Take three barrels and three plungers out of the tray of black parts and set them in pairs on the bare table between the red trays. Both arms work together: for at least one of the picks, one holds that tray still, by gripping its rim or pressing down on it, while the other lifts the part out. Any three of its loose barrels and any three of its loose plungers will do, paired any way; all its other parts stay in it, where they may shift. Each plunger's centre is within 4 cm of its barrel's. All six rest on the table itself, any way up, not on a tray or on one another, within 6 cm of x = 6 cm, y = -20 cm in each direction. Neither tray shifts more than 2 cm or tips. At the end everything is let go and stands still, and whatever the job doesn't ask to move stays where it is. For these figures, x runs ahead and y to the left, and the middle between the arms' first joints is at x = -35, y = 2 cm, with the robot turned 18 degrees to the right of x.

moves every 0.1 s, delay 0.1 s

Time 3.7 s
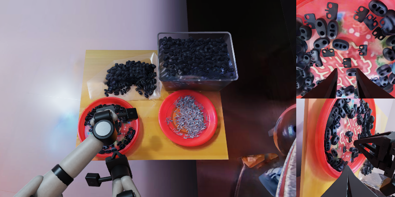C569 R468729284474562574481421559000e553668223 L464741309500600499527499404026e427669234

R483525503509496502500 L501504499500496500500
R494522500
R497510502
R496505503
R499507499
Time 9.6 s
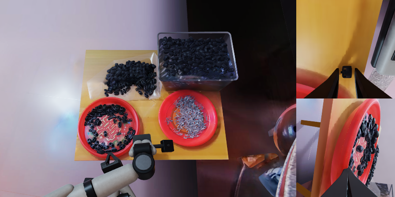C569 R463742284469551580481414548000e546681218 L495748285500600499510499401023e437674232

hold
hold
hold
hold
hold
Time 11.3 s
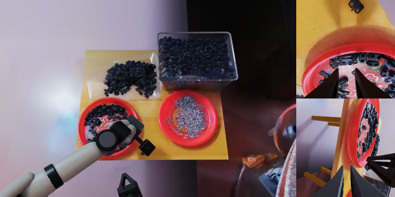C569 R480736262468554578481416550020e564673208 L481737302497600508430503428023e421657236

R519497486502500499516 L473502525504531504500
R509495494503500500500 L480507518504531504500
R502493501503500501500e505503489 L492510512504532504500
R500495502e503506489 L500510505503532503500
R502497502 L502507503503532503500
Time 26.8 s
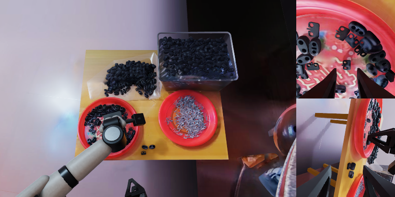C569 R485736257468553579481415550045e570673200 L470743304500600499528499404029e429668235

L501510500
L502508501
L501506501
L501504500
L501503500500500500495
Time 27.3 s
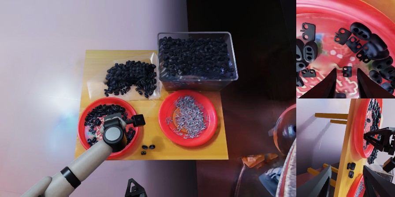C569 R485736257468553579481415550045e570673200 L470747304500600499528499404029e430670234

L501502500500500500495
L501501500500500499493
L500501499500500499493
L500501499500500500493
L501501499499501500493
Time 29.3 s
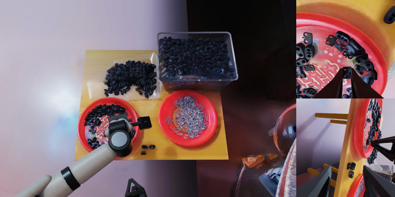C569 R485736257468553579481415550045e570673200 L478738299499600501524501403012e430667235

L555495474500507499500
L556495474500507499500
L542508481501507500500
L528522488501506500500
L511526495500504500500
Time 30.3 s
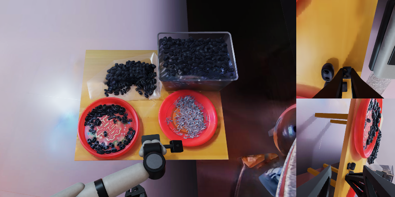C569 R485736257468553579481415550045e570673200 L504748284501600498510498401012e445673233

L501498504501501501506
L500498504
L501497504
L501496504
L501497503
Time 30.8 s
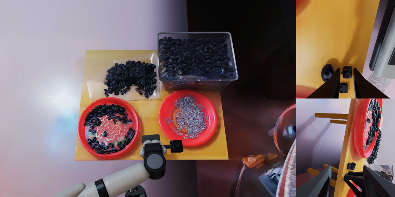C569 R485736257468553579481415550045e570673200 L504748284500600498510498401019e445673233

L501498502
L501498502
L500500501
L499500501
hold
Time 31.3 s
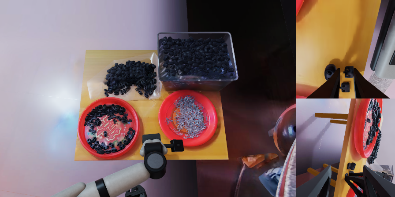C569 R485736257468553579481415550045e570673200 L504747285500600499509499400019e445672233

hold
L498485500500502500500
L497470501500504500500
L479469509500516499500
L460480514500527500500
L440496517499529502509
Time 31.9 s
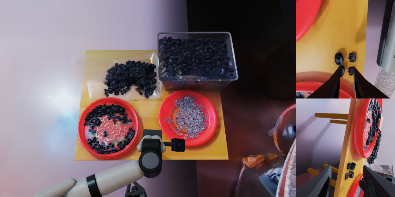C569 R485736257468553579481415550045e570673200 L502736288502600501490502400019e437666235

L436503518498529502509
L440502518499530501505
L444499519500530501500
L445500519500529501500
L445501519500529500500
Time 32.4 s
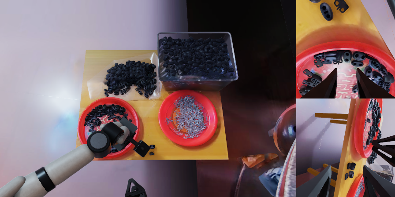C569 R485736257468553579481415550045e570673200 L475737297500600499437499422027e416658234

L453506516500529500500
L463510514500530500500
L483513507500531500500
L500513502500531499500
L509506500500519498500
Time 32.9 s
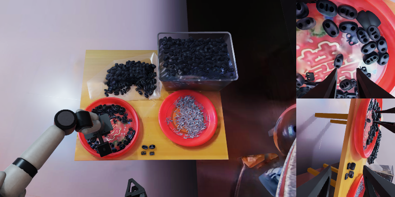C569 R485736257468553579481415550045e570673200 L454742303498600499405498467027e415654236

L509500501500505498500
L504498501
L503499501
hold
L502499501
L503499500
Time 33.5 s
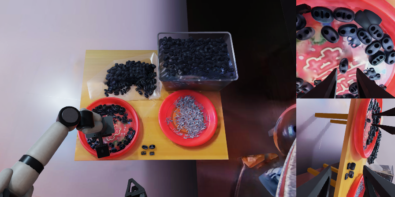C569 R485736257468553579481415550045e570673200 L456743303499600499403499478027e420654238

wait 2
L503504499
L506507498
L505509498
L502510498
L497511499
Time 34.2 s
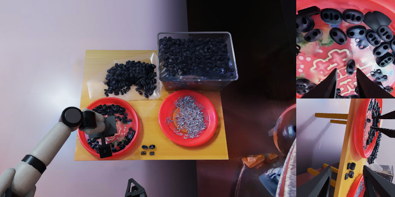C569 R485736257468553579481415550045e570673200 L459743303500600500402500479027e421655238

L497510500
L499507500499500501495
L501504498499500501495
L501503498500500500493
L498503498500500500493
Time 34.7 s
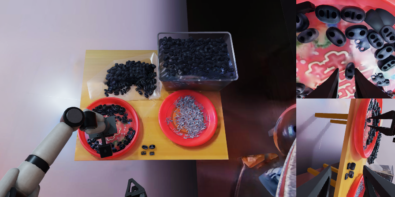C569 R485736257468553579481415550045e570673200 L459746304500600500403500478021e423656238

L498503498499500501493
L497503498499499501494
L497503498499500501495
L499502499
L498502498
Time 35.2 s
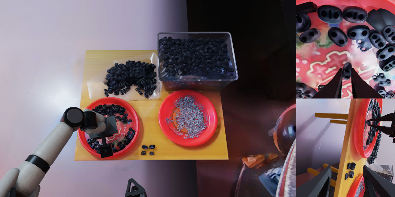C569 R485736257468553579481415550045e570673200 L459746304500600500403500478013e422656238

L498502498
L499501499500500500506
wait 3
L500489499
L500478499500499500500
L516471499501486500500
L533468501502475500500
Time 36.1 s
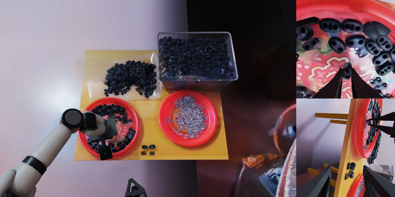C569 R485736257468553579481415550045e570673200 L460743302500600498404500474013e420656237

L548479494501472500500
L550491492500472500500
L552496490500472499500
L558498486500473498500
L561496486499473498500
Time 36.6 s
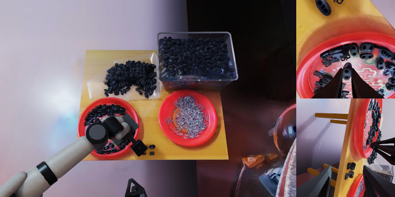C569 R485736257468553579481415550045e570673200 L480737299499600501430500429013e421658236

L560495488500473499500
L559495489501473499500
L558497488500473499500
L544508491499475499500
L533517493500477499500
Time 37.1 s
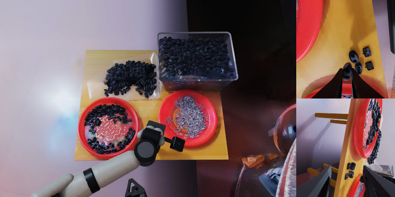C569 R485736257468553579481415550045e570673200 L506738293499600500473500404013e441665237

L517519496500487499500
L507514500500496499500
L503506504
L503501504
L505498503502501499514
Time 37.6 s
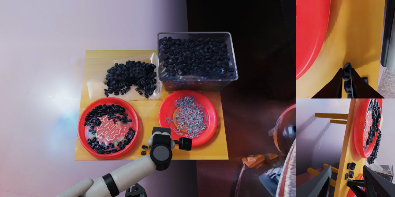C569 R485736257468553579481415550045e570673200 L511747291499600498489498401013e453669235

L503497503501500499509
L502497503
L501496503
L502496503
L502497503
L501498502
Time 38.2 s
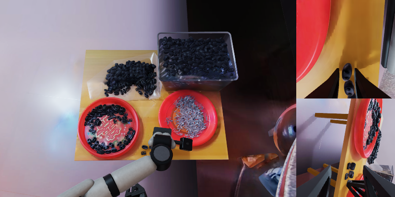C569 R485736257468553579481415550045e570673200 L512747291500600498489498401022e453669235

L501499501
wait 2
L499484502
L497469503
L480470517500497500510
L463484528500494501510
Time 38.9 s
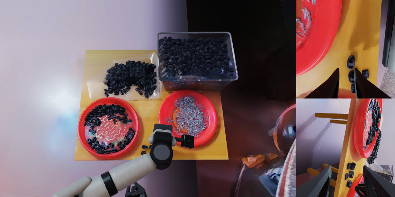C569 R485736257468553579481415550045e570673200 L513738293502600501489501401023e451667236

L450498534499493502506
L450503532498494502500
L454503532498494501500
L456501533499494500500
L463506526499495500500
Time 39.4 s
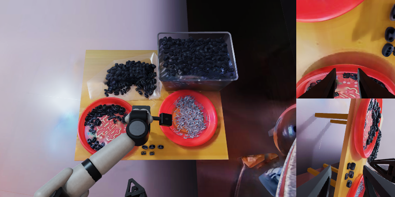C569 R485736257468553579481415550045e570673200 L492736310501600499499499400031e445662239

L471511522500495501500
L486514511500495501500
L500513502500496500500
L506506500
L504503499
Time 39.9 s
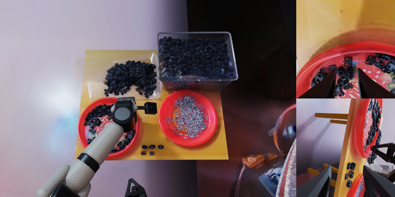C569 R485736257468553579481415550045e570673200 L481741318501600500508500400031e449659241

L499503498
L499503498
L499503498
L499503498
L499502499
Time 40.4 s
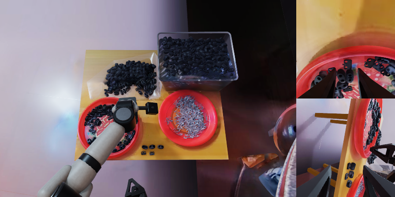C569 R485736257468553579481415550045e570673200 L482741318501600499508499400031e450659241

hold
hold
L499504498
L498508496
L499510496
L498510499
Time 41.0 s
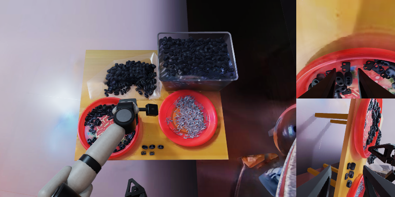C569 R485736257468553579481415550045e570673200 L482743317501600500507500400031e450660241

L498509500
L503507500
L505505500
L504503500
L503502499500501500495
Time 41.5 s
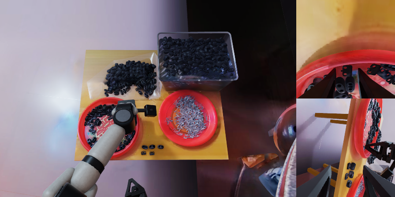C569 R485736257468553579481415550045e570673200 L481747318500600500509500400031e453660241

L502501499500501500495
L502500499500500500493
L501500499500500500493
L501500499499500499493
L500500500499499499493
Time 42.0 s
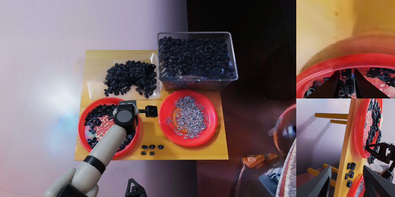C569 R485736257468553579481415550045e570673200 L481747317500600500507500400019e453660241

L500500500500500500493
L502500499500501500494
hold
hold
hold
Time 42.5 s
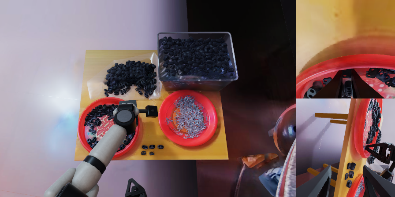C569 R485736257468553579481415550045e570673200 L482747317500600500507500400012e453660241

L499500500500500500506
hold
hold
hold
hold
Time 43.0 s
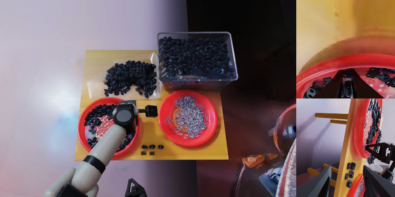C569 R485736257468553579481415550045e570673200 L481747317501600499508499400012e452659241

L500488500
L500476500
L509469492
L519468482
L531483468
L535495464
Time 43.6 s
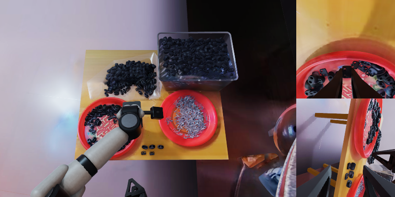C569 R485736257468553579481415550045e570673200 L488737311500600501508501400012e445659240

L535501461
L538502459
L541501460
L544500461
L534512472
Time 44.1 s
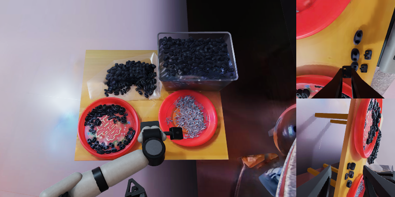C569 R485736257468553579481415550045e570673200 L504737292499600500509500400012e447664238

L522523483
L508524493
L503520498
L504509502
L505502503
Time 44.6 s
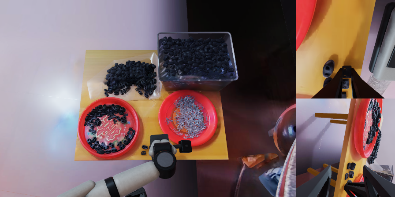C569 R485736257468553579481415550045e570673200 L511747284500600498508498400012e452669234

L504499504501501500514
L502499504501500500509
L502498503
L503497503
L502498502
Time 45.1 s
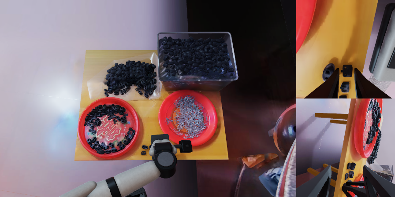C569 R485736257468553579481415550045e570673200 L512748284500600498508498400021e453670234

L502498503
L502498502
L502498501
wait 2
L500485501
L499470501
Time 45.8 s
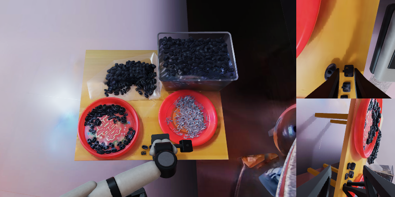C569 R485736257468553579481415550045e570673200 L512747285500600499508499400021e452669234

L487458504500500500540
L473458506500500501540
L463469507499499502526
L463478506499499502507
L473487503
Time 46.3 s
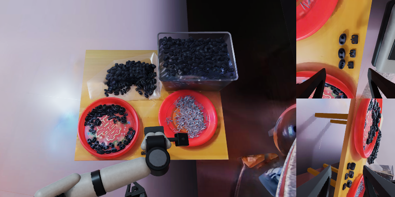C569 R485736257468553579481415550045e570673200 L505729288501600501507501400060e443661239

L481491501
L491496498
L496498498
L498500497
L498500497
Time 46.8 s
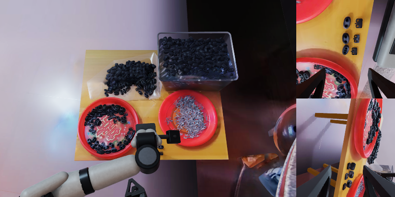C569 R485736257468553579481415550045e570673200 L499726289500600502507502400060e437658239

L498500497
L498500498
hold
hold
hold
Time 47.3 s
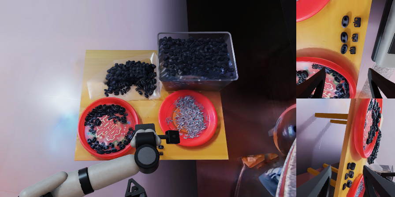C569 R485736257468553579481415550045e570673200 L498726289500600500508500400060e436658239

hold
hold
hold
hold
hold
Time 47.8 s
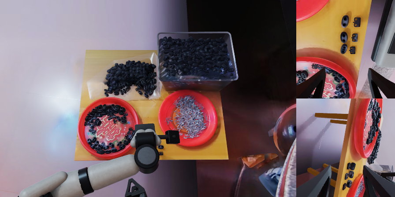C569 R485736257468553579481415550045e570673200 L498726289500600500508500400060e436658239

hold
hold
hold
hold
hold
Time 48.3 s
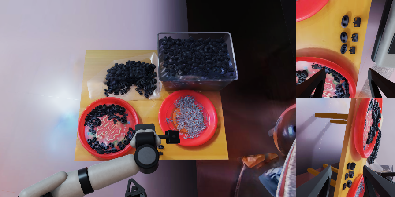C569 R485736257468553579481415550045e570673200 L498726289500600500508500400060e436658239

done
